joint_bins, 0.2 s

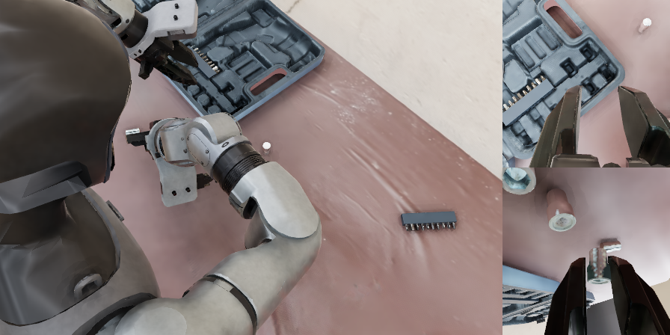R joints -85 -5 73 13 -85 -45 24, 181 169 48, 1 59 -81, -90 36 25, 15. L joints -35 97 -28 -17 -75 39 -23, 281 196 112, 45 -44 -78, -69 -73 1, 28. Camera 39 -212 710, 30 34 -89, 75 -67 0

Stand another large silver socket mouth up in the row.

123 140 136 130 123 124 144 0 128 128 128 128 128 128 128 88
